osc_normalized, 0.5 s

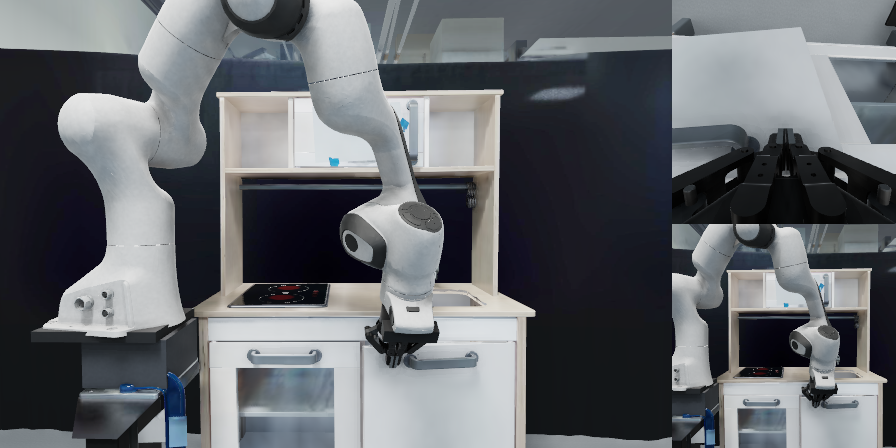R 452 83 148, -8 51 -86, -100 -9 4, 2. Camera 371 -753 437, -4 100 -3, 100 4 0

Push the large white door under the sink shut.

[-0.016, 0.091, -0.002, 0.046, -0.014, -0.060, 1.00]
